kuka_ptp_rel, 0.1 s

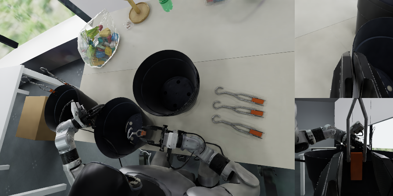R joints -20 -33 60 -14 37 -34 26, 152 75 176, 8 88 46, 100 -10 1, 34. L joints 17 65 49 -4 -49 40 -71, 240 287 174, 68 -63 -38, -61 -77 18, 3. Camera 155 -204 718, 20 46 -87, 13 -89 -44

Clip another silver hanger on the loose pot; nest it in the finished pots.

R: PTP_REL {A1 0.57, A2 -1.10, A3 -0.14, A4 0.22, A5 0.50, A6 -1.16, A7 0.70}
L: GRIP(0.0)
